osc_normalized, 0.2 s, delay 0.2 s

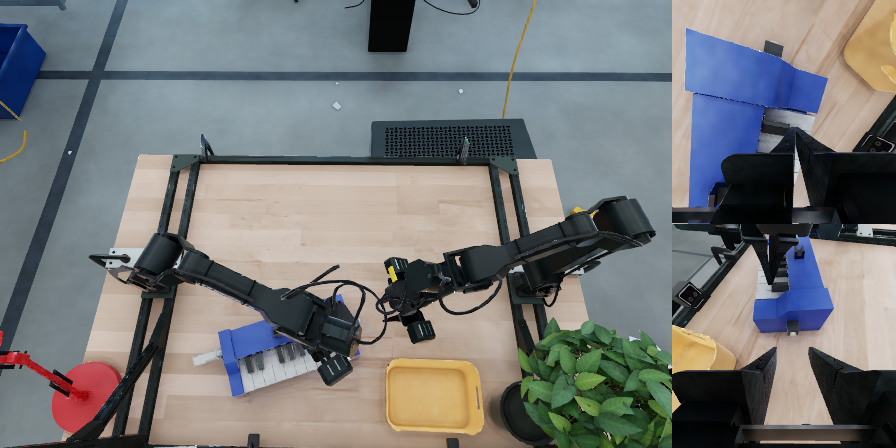R -87 -96 102, -21 66 -72, 96 28 -3, 36. L -166 40 86, -10 -18 -98, -83 -53 18, 0. Camera -293 -2 1013, 42 2 -91, 1 -100 -2

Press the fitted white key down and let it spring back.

[0.000, 0.000, 0.000, 0.000, 0.000, 0.000, 0.09, -0.029, -0.023, -0.037, 0.000, 0.000, 0.000, 1.00]
